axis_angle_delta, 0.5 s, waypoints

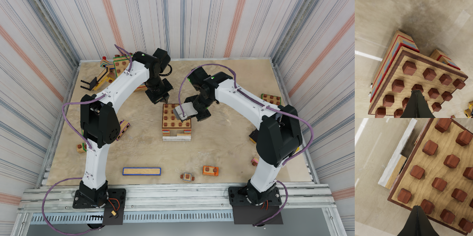R 295 -56 129, -1 37 -93, 88 45 17, 0. L 374 44 135, 0 -26 -96, 50 -84 23, 0. Camera -113 -6 845, 49 0 -87, -2 -100 -1

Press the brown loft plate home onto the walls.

right position: 0.7 1.4 -1.2; rotation: 0.00 -0.74 0.67 1.5
left position: -0.5 -0.8 -1.8; rotation: 0.98 -0.05 0.20 2.9
